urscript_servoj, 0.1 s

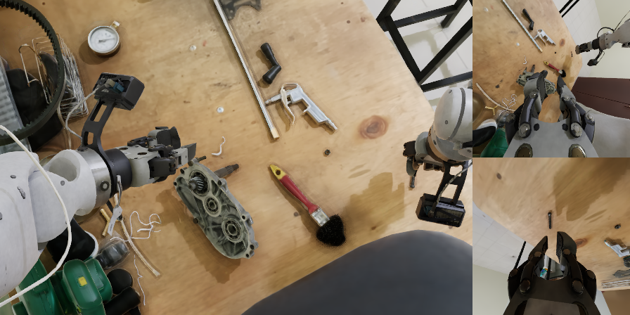R joints 47 -33 -88 -114 -103 -34 -5, 271 -376 56, -1 0 -100, 60 80 0, 16. L joints -46 -82 75 -99 -65 -40 0, 422 1 252, 9 -77 -63, -62 -54 58, 17. Camera 194 28 1017, 23 -11 -97, -44 -90 0
servoj([0.8144, -0.5732, -1.5313, -1.9977, -1.7964, -0.5864, -0.0788]) # right
rq_move(221) # right
servoj([-0.7990, -1.4336, 1.3016, -1.7279, -1.1275, -0.6964, -0.0035]) # left
rq_move(219) # left

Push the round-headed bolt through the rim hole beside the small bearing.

servoj([0.7715, -0.5717, -1.5171, -1.9767, -1.7981, -0.5753, -0.0618]) # right
rq_move(222) # right
servoj([-0.7995, -1.4357, 1.3052, -1.7280, -1.1268, -0.6984, -0.0030]) # left
rq_move(221) # left
